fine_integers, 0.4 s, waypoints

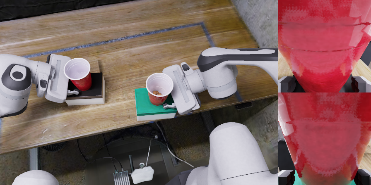R 354 -177 106, -4 94 -33, 100 4 2, 78. L 495 145 107, -17 -84 -51, -98 19 1, 78. Camera -3 0 882, 45 -11 -89, -23 -97 0
35370,-17700,10580,-14079,-14914,-10183,7800,49531,14510,10661,14095,-17020,7914,7778

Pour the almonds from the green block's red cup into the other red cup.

35535,-16788,10812,-14506,-14643,-10235,7800,49485,13478,10477,14257,-16887,8183,7778
